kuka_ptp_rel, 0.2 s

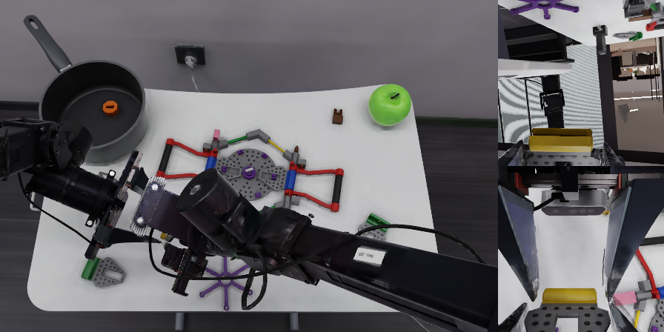R joints 59 98 62 -11 -2 -15, 236 83 159, 30 59 -75, 94 -33 11, 51. L joints -9 109 60 -58 66 -62, 247 107 144, -27 -89 -37, 94 -33 10, 49. Camera 19 -13 841, 42 -2 -91, 0 -100 2

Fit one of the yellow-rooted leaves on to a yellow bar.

R: GRIP(10.2)
L: PTP_REL {A1 1.05, A2 0.33, A3 1.09, A4 -2.98, A5 -0.35, A6 2.43}
L: GRIP(48.7)
